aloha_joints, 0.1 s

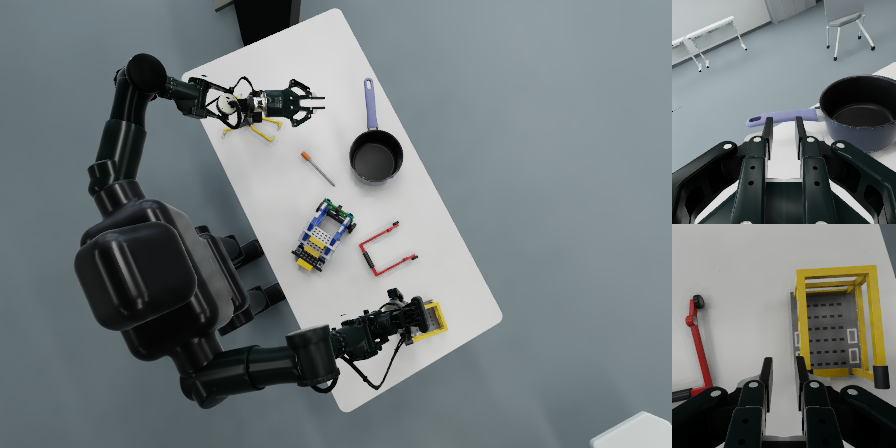R joints 109 -18 -79 71 -3 17 2, 480 -340 150, 39 -7 -92, -21 -98 -2, 20. L joints -61 48 11 -80 -78 -23 -14, 536 291 218, 90 -32 -28, -40 -87 -30, 24. Camera 320 -207 1512, 7 13 -99, 88 -47 0
[-1.063, 0.844, 0.198, -1.393, -1.361, -0.396, -0.236, 0.27, 1.899, -0.321, -1.376, 1.247, -0.047, 0.300, 0.027, 0.23]

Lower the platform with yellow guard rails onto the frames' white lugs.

[-1.063, 0.844, 0.198, -1.393, -1.361, -0.396, -0.236, 0.27, 1.872, -0.334, -1.390, 1.233, -0.083, 0.273, 0.061, 0.22]
